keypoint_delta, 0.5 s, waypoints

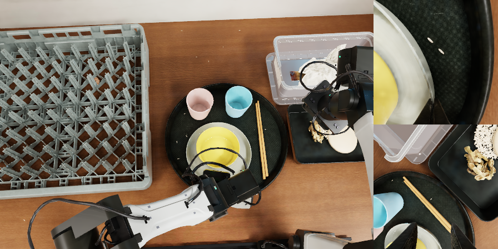R 300 678 306, 0 93 36, 68 27 -68, 29. L 72 848 160, 8 92 39, -13 40 -91, 2. Camera 885, 0 93 37, 100 0 0

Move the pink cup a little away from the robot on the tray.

R501493496495495508502499503 L497506499492496510490499502
